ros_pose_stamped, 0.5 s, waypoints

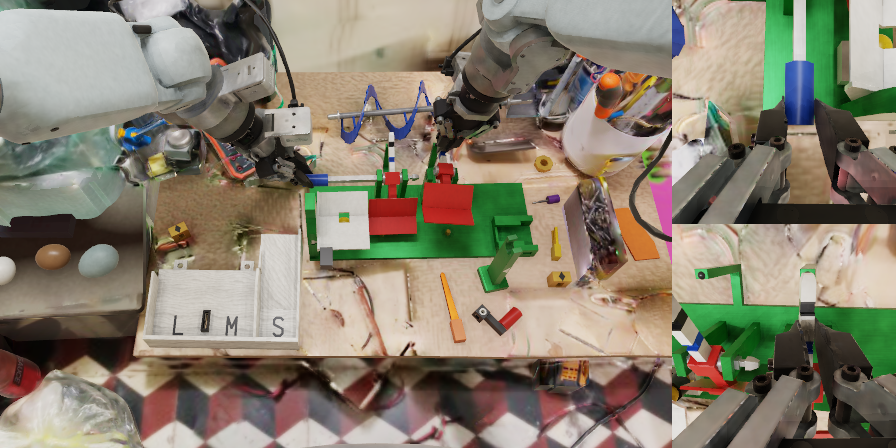R 597 -107 97, 7 16 -98, 3 -99 -16, 8. L 552 94 82, 2 -49 -87, -100 -3 0, 18. Camera 103 46 844, 44 1 -90, 1 -100 -1
right_pose: {position: {x: 0.5968, y: -0.1071, z: 0.0974}, orientation: {x: -0.996, y: -0.011, z: -0.034, w: 0.081}}
right_gripper: {position: 0.0079}
left_pose: {position: {x: 0.5521, y: 0.0943, z: 0.0823}, orientation: {x: 0.695, y: -0.672, z: 0.184, w: 0.178}}
left_gripper: {position: 0.0178}

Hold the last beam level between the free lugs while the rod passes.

right_pose: {position: {x: 0.5973, y: -0.1046, z: 0.0924}, orientation: {x: -0.999, y: -0.012, z: -0.035, w: 0.001}}
right_gripper: {position: 0.0000}
left_pose: {position: {x: 0.5521, y: 0.0944, z: 0.0823}, orientation: {x: 0.695, y: -0.672, z: 0.184, w: 0.177}}
left_gripper: {position: 0.0144}
